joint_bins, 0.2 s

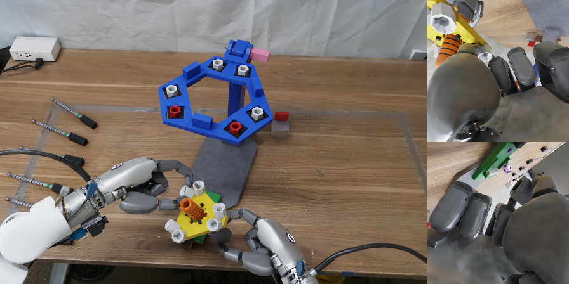R joints -94 -36 -19 -122 -26 11 -16, 335 2 112, 21 87 -44, -98 17 -12, 35, tips -32 -144 235, -30 -192 238, -7 -141 131, 15 -145 126, 32 -144 124. L joints 83 40 -4 -121 6 -22 -23, 375 77 210, -3 -83 -56, 98 -12 13, 19, tips -46 147 235, -46 174 236, -18 134 146, 1 139 144, 16 150 121. Camera 2 10 853, 61 3 -79, 5 -100 1

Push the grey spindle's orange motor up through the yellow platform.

128 128 128 128 128 128 128 0 128 128 128 128 128 128 128 128 128 128 128 128 128 128 128 127 127 131 130 131 127 130 0 128 128 128 128 128 128 128 128 128 128 128 128 128 128 128
